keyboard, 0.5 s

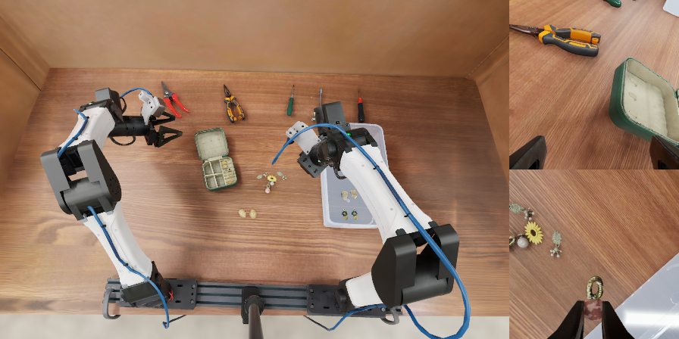R 146 727 320, -19 94 28, 69 -8 72, 13. L -244 762 448, 82 48 30, 44 -20 -88, 68. Camera 857, 0 93 37, 100 0 0

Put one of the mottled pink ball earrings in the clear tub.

R> d110 f30 w30 i6 e31 j5 x3
